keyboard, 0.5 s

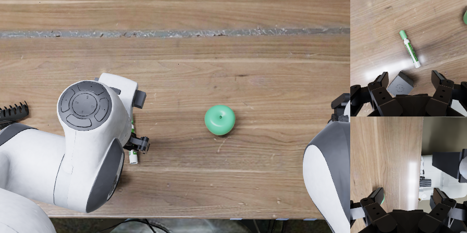R 260 702 188, -1 100 -1, 1 -1 -100, 85. L -116 862 260, 0 99 15, 96 4 -29, 72. Camera 1008, 0 94 34, 100 0 0

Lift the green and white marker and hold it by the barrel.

L> d8 f24 w9 i1 q9 l1 x1
